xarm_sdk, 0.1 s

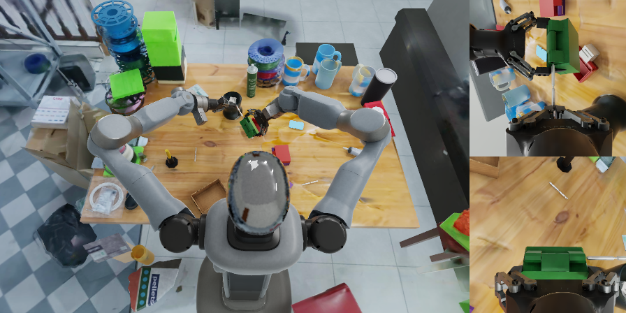R 571 -6 135, 10 54 -84, 75 52 42, 94. L 641 61 220, 44 -71 -56, 1 62 -78, 5. Camera -190 39 1229, 48 2 -88, 2 -100 -1
right.set_servo_cartesian([571.1, -5.8, 135.4, 153.3, -20.5, 134.7])
right.set_gripper_position(773)
left.set_servo_cartesian([641.1, 61.2, 219.9, -125.4, 16.3, -159.5])
left.set_gripper_position(41)

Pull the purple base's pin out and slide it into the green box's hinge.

right.set_servo_cartesian([571.2, -5.9, 135.2, 153.4, -20.5, 134.6])
right.set_gripper_position(434)
left.set_servo_cartesian([638.1, 58.2, 218.9, -125.4, 16.3, -159.5])
left.set_gripper_position(0)
